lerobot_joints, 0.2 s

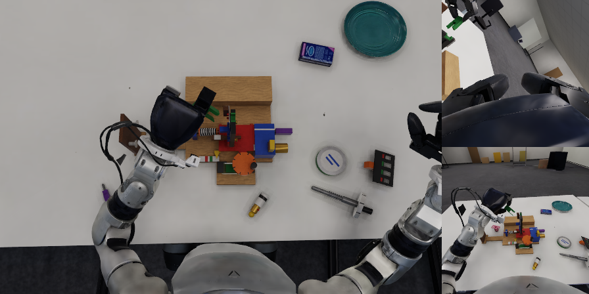R joints -16 -55 -26 -3 16 8 12, 317 -275 364, 57 82 -4, 46 -28 84, 14, tips -19 69 118, -18 99 118, -53 46 56. L joints -26 34 -19 -21 56 9 -19, 365 74 235, 61 -24 -76, 50 -63 59, 22, tips 7 69 123, 13 107 121, 51 52 62. Camera 147 23 832, 22 1 -98, 3 -100 0
{"right_j1.pos": -16.2, "right_j2.pos": -55.0, "right_j3.pos": -26.4, "right_j4.pos": -2.8, "right_j5.pos": 16.0, "right_j6.pos": 8.2, "right_j7.pos": 12.2, "right_grip.pos": 15, "right_thumb_x.pos": -18.8, "right_thumb_y.pos": 69.2, "right_thumb_z.pos": 117.8, "right_index_x.pos": -18.4, "right_index_y.pos": 99.0, "right_index_z.pos": 117.6, "right_middle_x.pos": -52.6, "right_middle_y.pos": 46.4, "right_middle_z.pos": 55.8, "left_j1.pos": -25.5, "left_j2.pos": 33.6, "left_j3.pos": -19.0, "left_j4.pos": -21.2, "left_j5.pos": 56.0, "left_j6.pos": 9.0, "left_j7.pos": -18.8, "left_grip.pos": 23, "left_thumb_x.pos": 6.8, "left_thumb_y.pos": 69.1, "left_thumb_z.pos": 123.0, "left_index_x.pos": 12.6, "left_index_y.pos": 106.6, "left_index_z.pos": 121.5, "left_middle_x.pos": 50.8, "left_middle_y.pos": 52.1, "left_middle_z.pos": 61.7}

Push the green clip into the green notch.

{"right_j1.pos": -16.2, "right_j2.pos": -55.0, "right_j3.pos": -26.4, "right_j4.pos": -2.8, "right_j5.pos": 16.0, "right_j6.pos": 8.2, "right_j7.pos": 12.2, "right_grip.pos": 20, "right_thumb_x.pos": -18.7, "right_thumb_y.pos": 69.9, "right_thumb_z.pos": 117.6, "right_index_x.pos": -18.4, "right_index_y.pos": 98.8, "right_index_z.pos": 117.5, "right_middle_x.pos": -52.6, "right_middle_y.pos": 46.4, "right_middle_z.pos": 55.7, "left_j1.pos": -33.5, "left_j2.pos": 36.3, "left_j3.pos": -24.8, "left_j4.pos": -20.1, "left_j5.pos": 61.6, "left_j6.pos": 0.5, "left_j7.pos": -15.6, "left_grip.pos": 4, "left_thumb_x.pos": 6.8, "left_thumb_y.pos": 69.1, "left_thumb_z.pos": 123.0, "left_index_x.pos": 12.7, "left_index_y.pos": 106.8, "left_index_z.pos": 121.6, "left_middle_x.pos": 50.8, "left_middle_y.pos": 52.1, "left_middle_z.pos": 61.7}
